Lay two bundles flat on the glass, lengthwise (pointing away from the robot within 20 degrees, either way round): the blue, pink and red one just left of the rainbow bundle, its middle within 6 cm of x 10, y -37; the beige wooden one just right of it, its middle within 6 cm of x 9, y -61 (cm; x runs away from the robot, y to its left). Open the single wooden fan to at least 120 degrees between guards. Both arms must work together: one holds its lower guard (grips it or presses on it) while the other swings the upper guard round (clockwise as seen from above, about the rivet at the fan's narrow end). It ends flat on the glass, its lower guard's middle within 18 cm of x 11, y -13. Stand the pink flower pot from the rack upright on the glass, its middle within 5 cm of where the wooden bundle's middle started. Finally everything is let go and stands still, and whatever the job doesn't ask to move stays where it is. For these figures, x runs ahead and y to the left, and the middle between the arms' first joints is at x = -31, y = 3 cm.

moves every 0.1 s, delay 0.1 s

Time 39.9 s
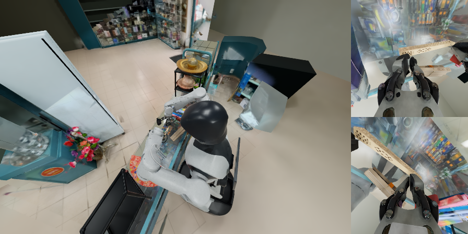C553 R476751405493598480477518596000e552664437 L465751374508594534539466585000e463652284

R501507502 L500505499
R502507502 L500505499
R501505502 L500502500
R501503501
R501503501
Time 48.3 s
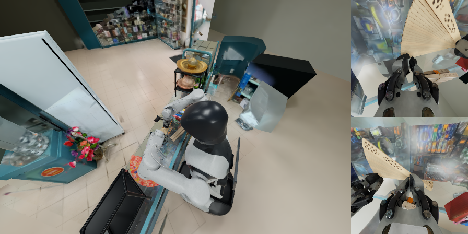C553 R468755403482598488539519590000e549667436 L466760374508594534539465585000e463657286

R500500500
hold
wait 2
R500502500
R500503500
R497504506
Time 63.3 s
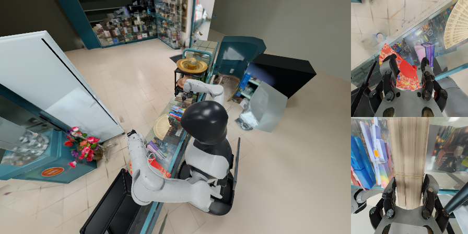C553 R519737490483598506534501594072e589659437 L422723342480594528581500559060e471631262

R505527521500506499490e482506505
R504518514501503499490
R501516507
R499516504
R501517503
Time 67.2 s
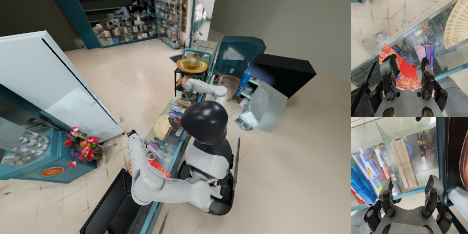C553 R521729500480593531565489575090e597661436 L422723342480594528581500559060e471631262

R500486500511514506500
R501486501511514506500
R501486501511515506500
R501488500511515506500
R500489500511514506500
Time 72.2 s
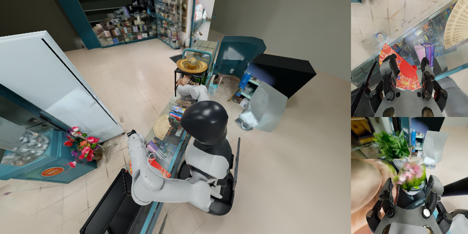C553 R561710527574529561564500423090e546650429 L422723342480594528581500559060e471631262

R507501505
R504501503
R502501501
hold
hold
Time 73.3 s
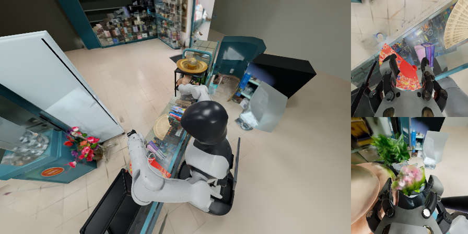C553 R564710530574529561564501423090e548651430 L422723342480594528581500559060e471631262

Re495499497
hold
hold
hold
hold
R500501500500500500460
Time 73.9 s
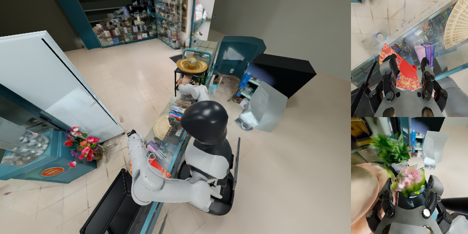C553 R565710530574529561564501423090e547651430 L422723342480594528581500559060e471631262

R500500500500500500460
R500500500500500500460
R500500500500500500460
R500500500500500500460
hold
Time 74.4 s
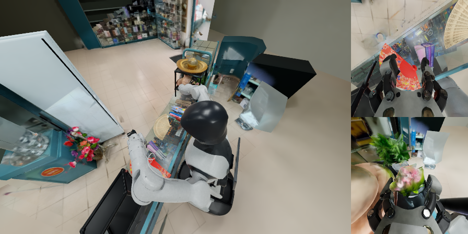C553 R565711530574529561564501423084e547651429 L422723342480594528581500559060e471631262

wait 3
R497492497
R493484494
R484484486
R477489480
R472493478
R470493478501498500490
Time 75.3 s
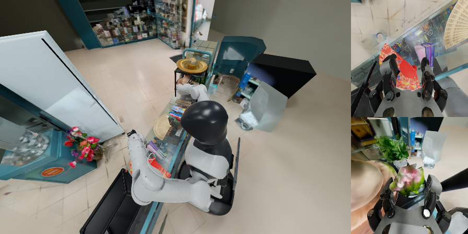C553 R558706523574530560563501422083e544646425 L422723342480594528581500559060e471631262

R476495483
R478495484500494499490
R478495484500491499490
R479494485500490500490
R487496490500493500490
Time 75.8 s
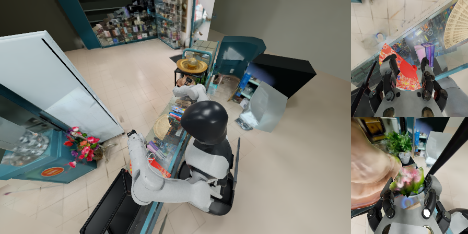C553 R546704514568529567570501429083e539640418 L422723342480594528581500559060e471631262

R489497491500495500490e498490489
R489497492500494500490e498491489
R491495494500494500490
R494496495500496500490
R493497495500497500490
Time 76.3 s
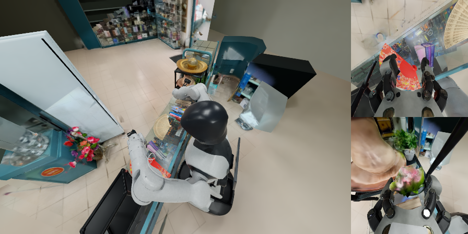C553 R541703510561529574577501436083e540635413 L422723342480594528581500559060e471631262

R492498495500496500490
R493498496500496500490
R493498495500496500490
R495498497
R497498498e496498495
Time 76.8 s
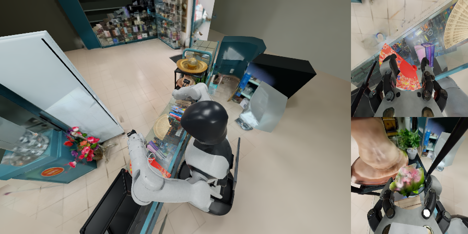C553 R538702508557529577580501441083e541633412 L422723342480594528581500559060e471631262

R499499499e496499496
R500498500
hold
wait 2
R487501496500491500490
R474503492501483499490
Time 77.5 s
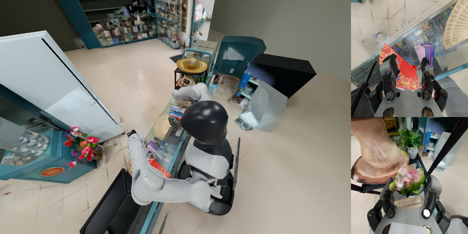C553 R537702508554529579582501443083e540632410 L422723342480594528581500559060e471631262

R467506488500480500490
R467506487499480500490
R468505485499480500490
R468505484500480500490
R469505483500480501490
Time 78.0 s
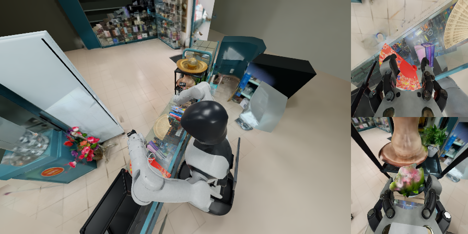C553 R521704502523527593597500476083e544627407 L422723342480594528581500559060e471631262

R469505482499480500490
R470505479499480500490
R471505478500480500490
R473505476500480500490
R473505474499480500490
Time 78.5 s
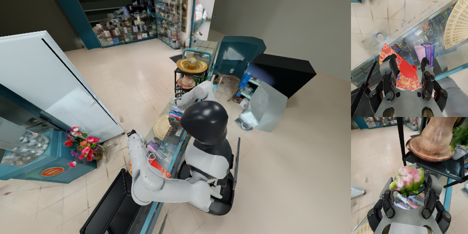C553 R505706492488527595599500513083e548623404 L422723342480594528581500559060e471631262

R474505473499481500490
R476504473500481500490
R487502483500489500490
R489503482500489500490
R482503475500483500490
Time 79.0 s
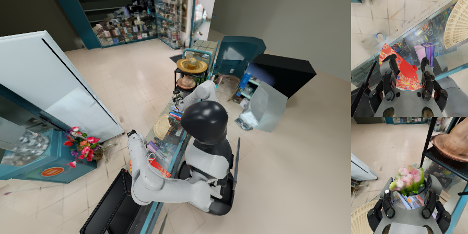C553 R493709479459527587591500542083e551621402 L422723342480594528581500559060e471631262

R489503482499489500490
R491503482500489500490
R486504473500483500490
R493504481499489500490e506499503
R495503481500489500490e507500504
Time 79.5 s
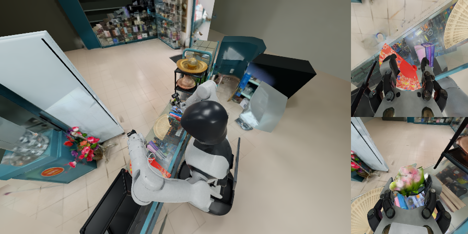C553 R486711467438528573576500565083e552620401 L422723342480594528581500559060e471631262

R490505472500484501490
R495506481499490500490
R498506481499490499490
R495506470500483500490
R498504480500489500490
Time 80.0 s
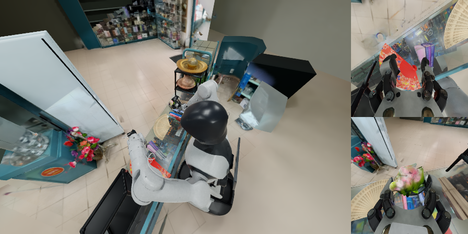C553 R482713455422527556558500581083e553620402 L422723342480594528581500559060e471631262

R501506481499490499490
R499507469500484500490
R501506478500489500490
R502507479499490499490e503502506
R500507470499484500490e503503508
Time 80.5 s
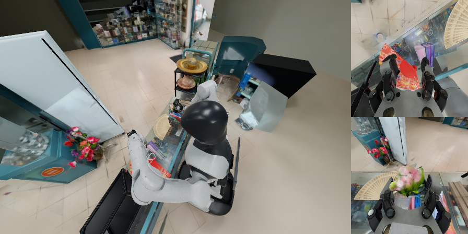C553 R482715442411528536538500593083e552621403 L422723342480594528581500559060e471631262

R502505478499489500490
R504507479500490500490
R503508469500485500490
R504510476499489499490
R505509477499490499490e506506512
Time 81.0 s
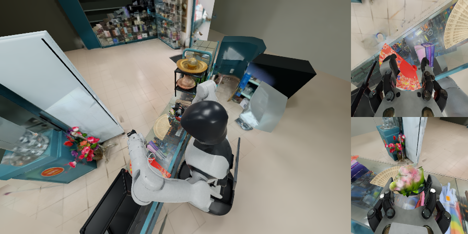C553 R483718427405527513513500599083e552623406 L422723342480594528581500559060e471631262

R506510470499486500490e509507516
R506508475499488500490
R507509476500489500490
R508511471500487500490e507509516
R510513471499488500490e511510518
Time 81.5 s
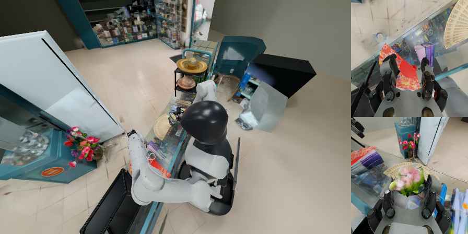C553 R486723413405528490490500599083e553626411 L422723342480594528581500559060e471631262

R509510472499489500490
R510512469500488500490
R511512468500487500490e505512515
R511513468499487499490e508513517
R508511471499488500490
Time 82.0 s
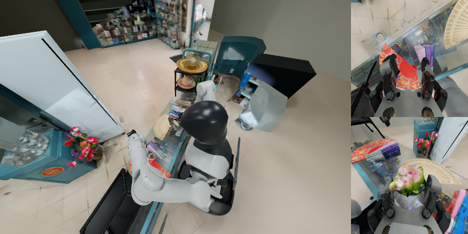C553 R492729396410528468466500594083e554632419 L422723342480594528581500559060e471631262

R508512473499488500490
R505508483499492500490
R503510490500494500490e504512512
R502513492500494501490e505515515
R501513494500495501490
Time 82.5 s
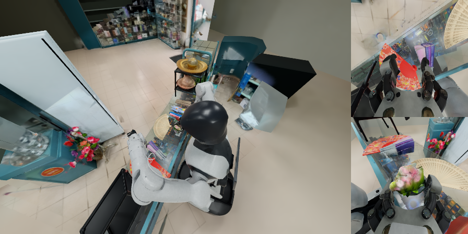C553 R496734386417528453451501587083e554637423 L422723342480594528581500559060e471631262

R501511494500495500490
R501509495500496500490
R500508496500497500490
R500507497500497500490e503508506
R500506497500497500490e504507506
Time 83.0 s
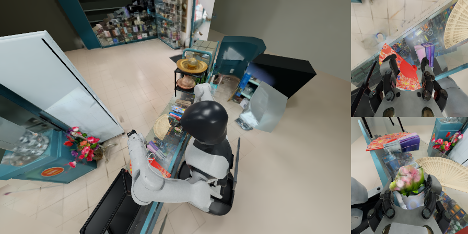C553 R497739384420528447444501583083e552642427 L422723342480594528581500559060e471631262

R500506497499497500490
R500505497
R500503499
hold
hold
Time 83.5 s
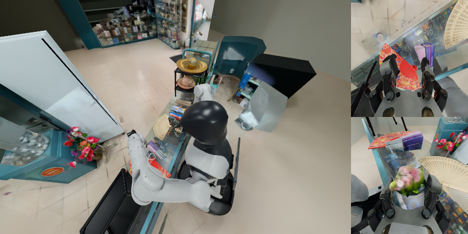C553 R497741383422528444442501581083e552645429 L422723342480594528581500559060e471631262

hold
R500500500500500500533
R500500500500500500533
R500500500501500500528
R500500500501500500509
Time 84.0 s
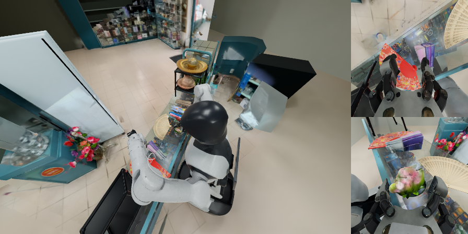C553 R498742383422528444442501581110e552645428 L422723342480594528581500559060e471631262

hold
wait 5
R511493507
R521486515
R520486516
R516476513e523475488
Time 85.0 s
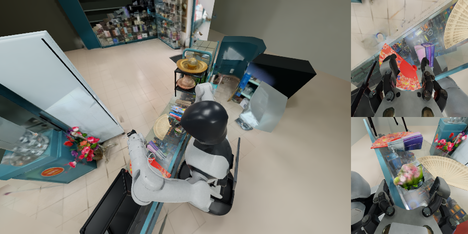C553 R503738386422528444441501581114e555640426 L422723342480594528581500559060e471631262

R515463510e530465478
R512455511
R511454511
R506473507e522479478
R501492503e517494495
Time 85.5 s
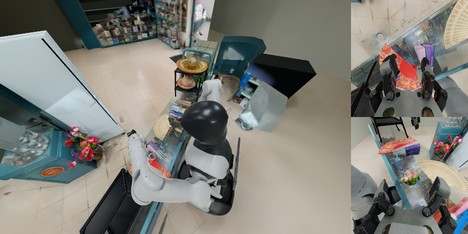C553 R510720391423528443441501581114e564625414 L422723342480594528581500559060e471631262

R499497500
hold
hold
hold
hold
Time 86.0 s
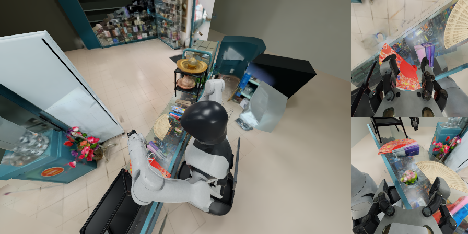C553 R510719391422528444442500581114e568623413 L422723342480594528581500559060e471631262

hold
hold
hold
hold
hold
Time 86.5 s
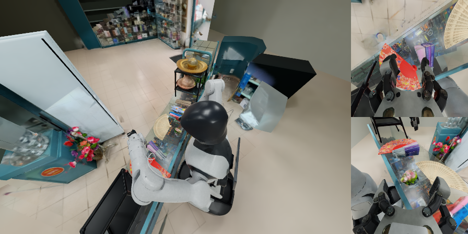C553 R510719391422528444442500581114e568623413 L422723342480594528581500559060e471631262

hold
hold
hold
hold
hold
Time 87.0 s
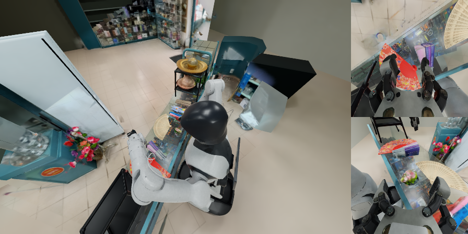C553 R510719391422528444442500581114e568623413 L422723342480594528581500559060e471631262

done
